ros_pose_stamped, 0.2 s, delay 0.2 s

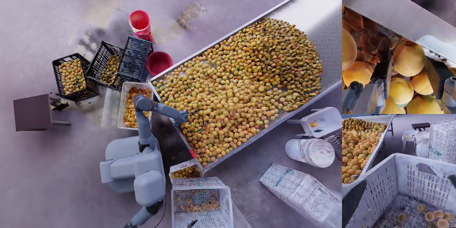R 300 -449 283, 88 39 -27, 40 -92 -1, 101. L 281 367 16, -10 -3 -99, -76 65 5, 40. Camera 197 291 1417, 3 11 -99, 98 -18 1
right_pose: {position: {x: 0.3000, y: -0.4493, z: 0.2827}, orientation: {x: -0.780, y: -0.161, z: -0.591, w: 0.126}}
right_gripper: {position: 0.1014}
left_pose: {position: {x: 0.2809, y: 0.3666, z: 0.0163}, orientation: {x: 0.417, y: -0.908, z: -0.005, w: 0.051}}
left_gripper: {position: 0.0398}

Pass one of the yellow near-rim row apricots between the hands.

left_pose: {position: {x: 0.2804, y: 0.3665, z: 0.0150}, orientation: {x: 0.417, y: -0.908, z: -0.005, w: 0.052}}
left_gripper: {position: 0.0300}
